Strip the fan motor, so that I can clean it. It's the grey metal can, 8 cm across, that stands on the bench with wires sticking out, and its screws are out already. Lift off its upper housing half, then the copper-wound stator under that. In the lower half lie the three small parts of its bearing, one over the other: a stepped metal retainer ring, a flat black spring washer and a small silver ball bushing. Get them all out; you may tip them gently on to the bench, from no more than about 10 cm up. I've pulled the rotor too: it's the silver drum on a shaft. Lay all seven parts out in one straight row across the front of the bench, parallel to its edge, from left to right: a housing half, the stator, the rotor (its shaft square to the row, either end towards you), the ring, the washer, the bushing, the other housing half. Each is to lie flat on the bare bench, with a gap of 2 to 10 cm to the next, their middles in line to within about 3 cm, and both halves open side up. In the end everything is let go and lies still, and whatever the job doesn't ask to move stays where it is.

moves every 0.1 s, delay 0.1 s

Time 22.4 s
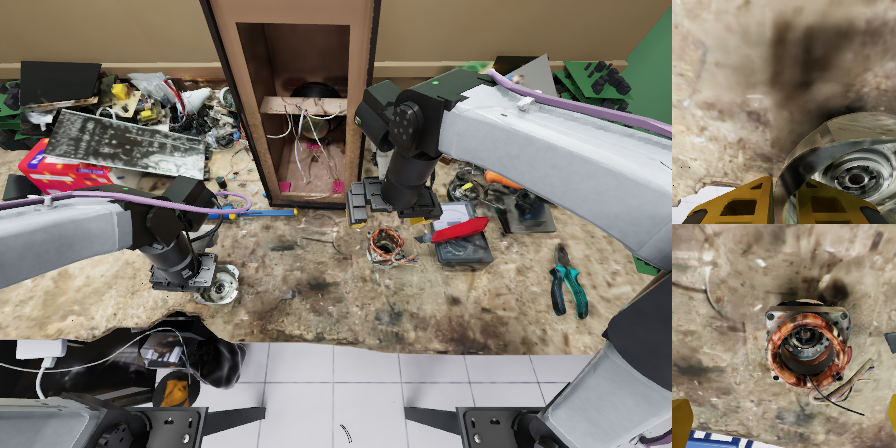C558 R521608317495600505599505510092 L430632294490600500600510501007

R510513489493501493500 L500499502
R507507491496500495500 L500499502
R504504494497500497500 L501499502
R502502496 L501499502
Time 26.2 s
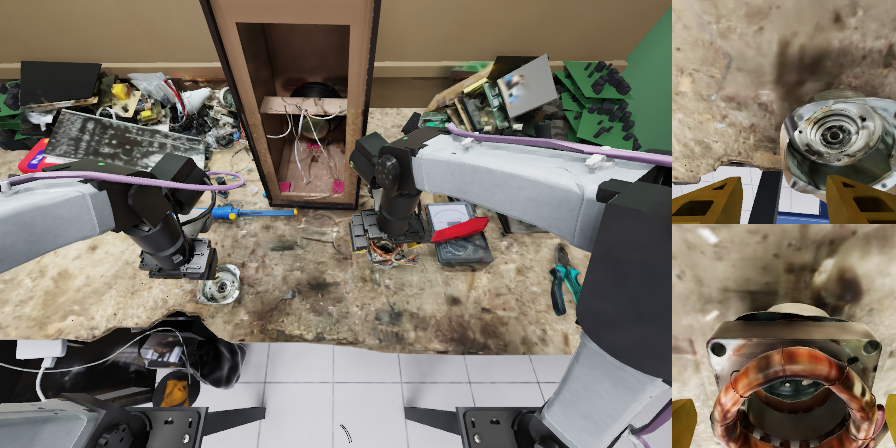C558 R524627315502600499599498512088 L431622297491600502600509501037

R501506498 L481448489498500498500
R502506498 L471452486498500497500
R501506498 L465457484498501496500
R501506498 L467463484498503494500
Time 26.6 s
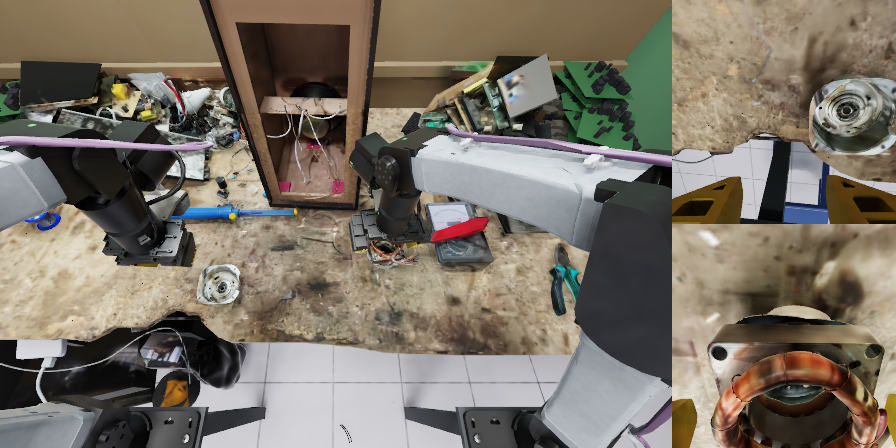C558 R524627315502600499599498512088 L424608297491600502600509504037

R501504498 L472469486499504493500
L477475487499505493500
L484478489500506493500
L489479491501505494500
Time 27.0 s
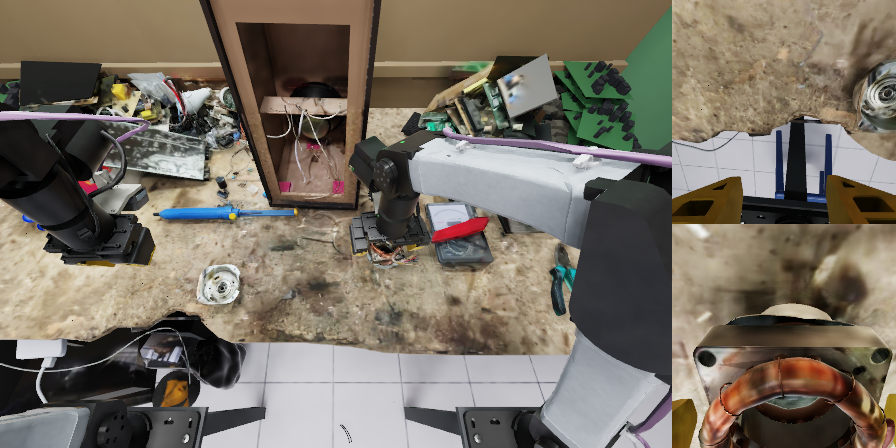C558 R524629314503600498599498512088 L413603294494600499600506505037

L493480493502505494500
L495480494502504495500
L496481494503503495500
L496482495503503495500
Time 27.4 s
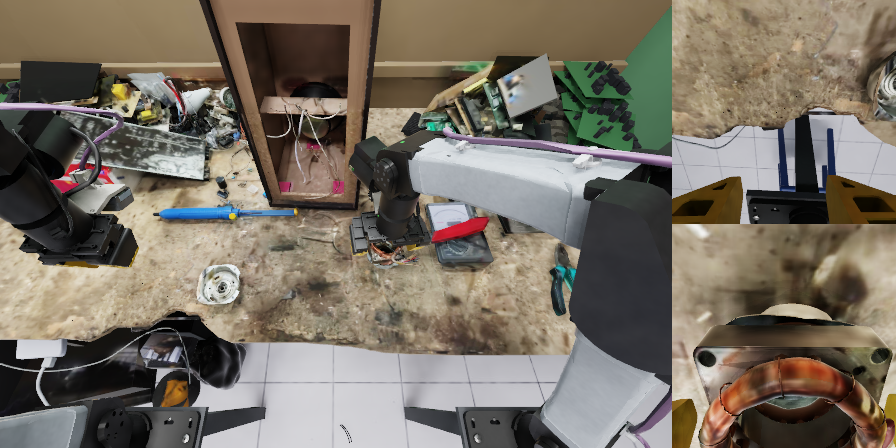C558 R524629314503600498599498512088 L408601293496600498600504503037

L497482495503502495500
L497482496503502495500
L498482496503502496500
R500499500500500500460 L501484496503502496500
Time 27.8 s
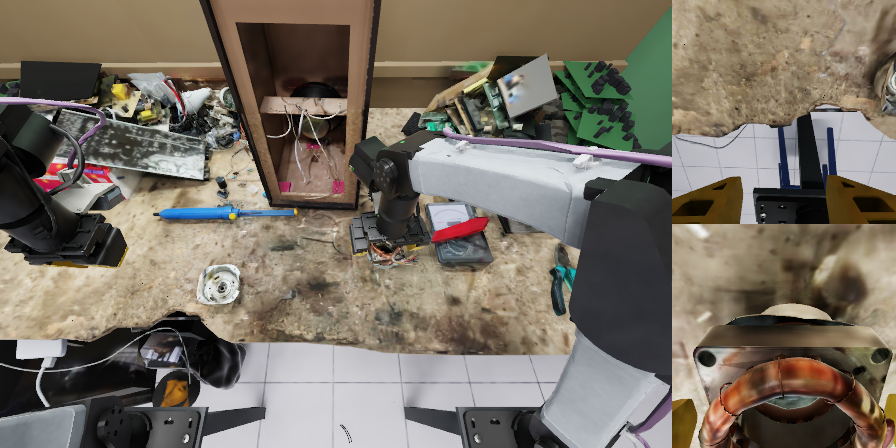C558 R524629314503600498599498512088 L405600293497600498600503502037

R500499501500500500460 L504485496503502496500
R500499500500500500460 L505486497503501496500
R499499500500500501460 L505486497503501496500
R499499500500500501460 L505486497503500497500
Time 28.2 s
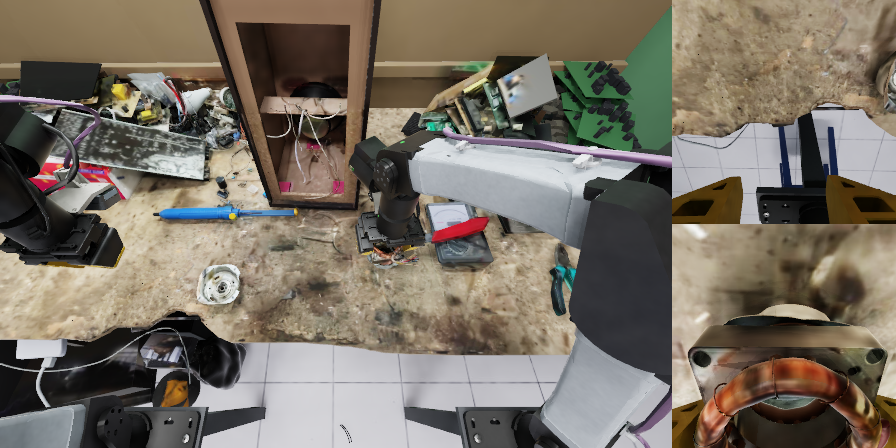C558 R524629314503600498599497512066 L405600293498600498600502501037

R499499500500500501460 L505486497503500497500
L504487497503500497500
L503491498
L502496498
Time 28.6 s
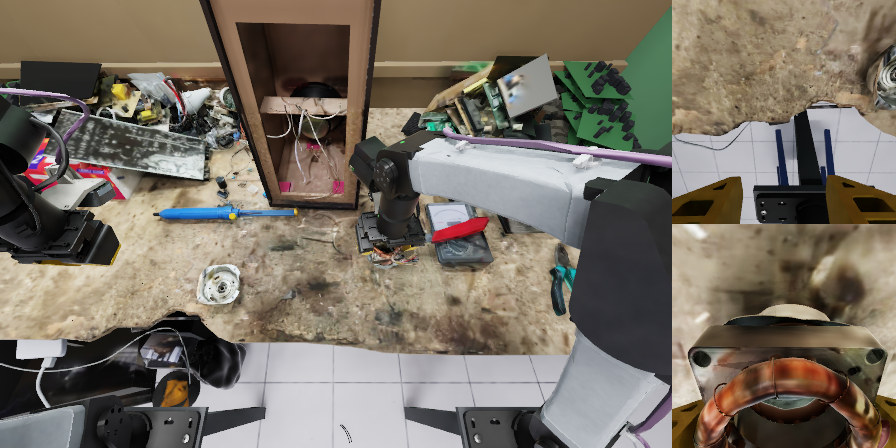C558 R524629314503600498599497512067 L405597292500600501600500501037

hold
hold
hold
hold
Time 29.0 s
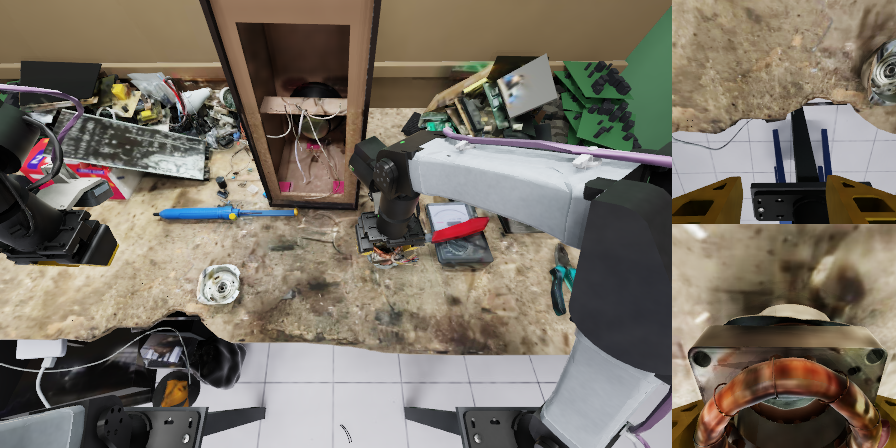C558 R524629314503600498599497512067 L406596292501600501600499501037

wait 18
R500489500
R500479500
R498464500500494500490
R497449499500488500490
R487448497502481500490
R481455493503477500490
R474466485502473499490
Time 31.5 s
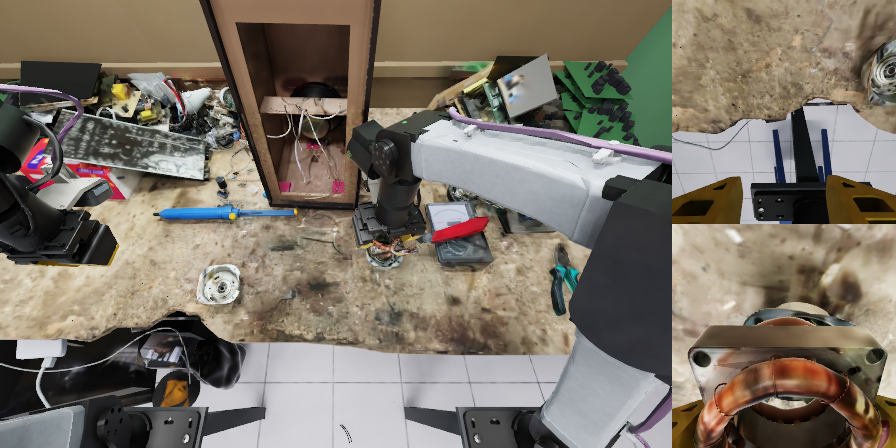C558 R523622315502600497598499519067 L406596292501600501600499501037

R470472482502471499490
R467476484503471500490
R467482487503472500490
R466486488502472499490
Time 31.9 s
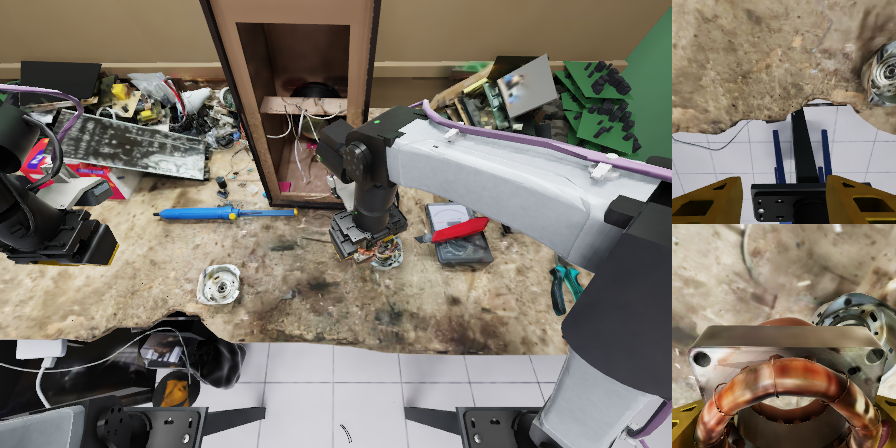C558 R511616310501600500587500549067 L406596292501600501600499501037

R465490488502472499490
R465494488502472498490
R465496487502472498490
R465494488502472498490
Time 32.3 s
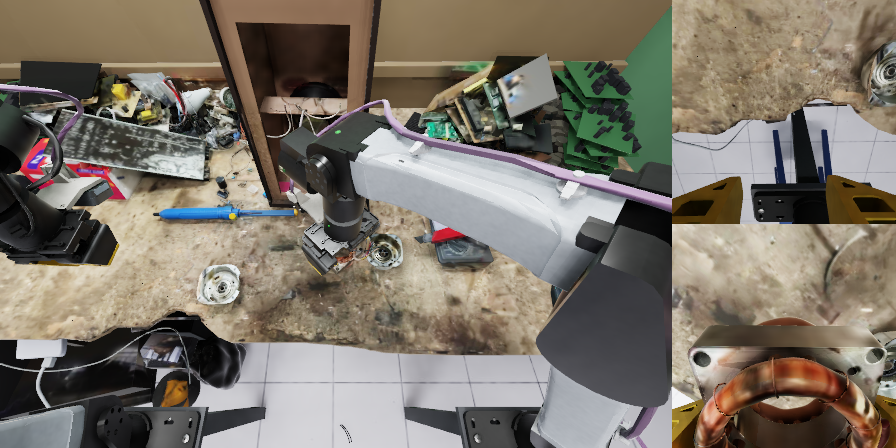C558 R499615305499600502570500571067 L406596292501600501600499501037

R464493489502472499490
R464493489503472499490
R465494488503472499490
R466497487502472498490
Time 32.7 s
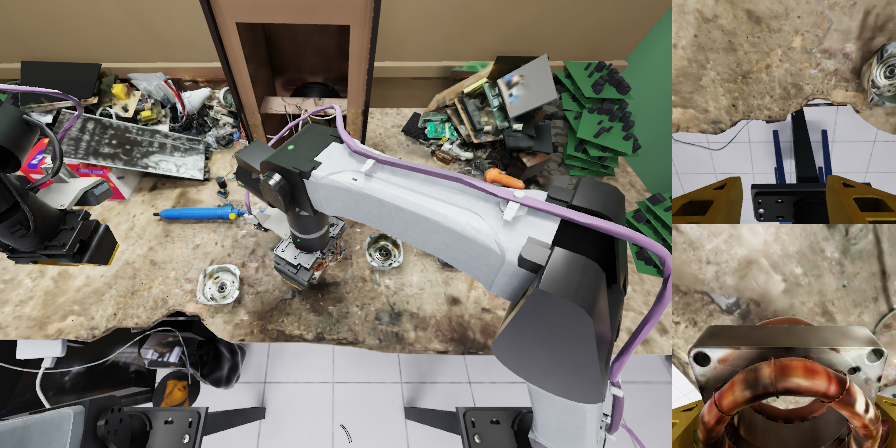C558 R487615302497600503551499586067 L406596292501600501600499501037

R467499487502472498490
R470508488501472497490
R473515488501472496490
R483523492500477495490
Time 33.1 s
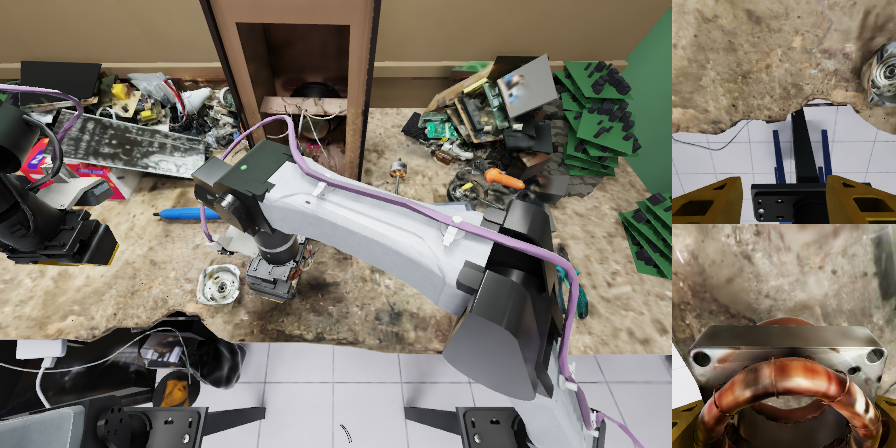C558 R474617297496600503521498598067 L406596292501600501600499501037

R492525496499483494490
R497521500499488495490
R497516502500491497490
R496510503501494499490
